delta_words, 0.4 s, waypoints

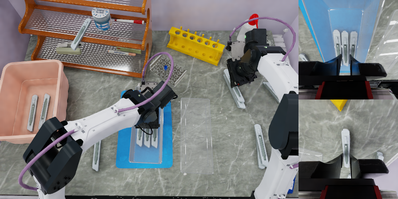R 308 800 440, -9 94 33, 96 -1 28, 22. L -28 807 277, 1 94 34, 100 0 -4, 27. Camera 845, -3 91 42, 100 3 0

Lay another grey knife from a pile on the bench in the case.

R right 0 tipaway 0 close 22 L left 9 up 60 near 2 tipaway 0 open 26
